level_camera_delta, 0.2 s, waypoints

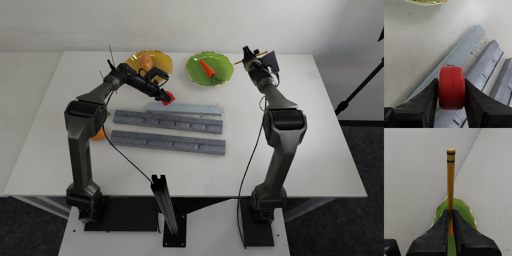R 254 689 766, 5 50 86, 46 76 -46, 6. L -99 796 642, 67 74 9, 55 -40 -74, 30. Camera 889, 1 85 52, 100 -2 0

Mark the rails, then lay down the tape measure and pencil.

R437558487467517532494 L427511510482473482470
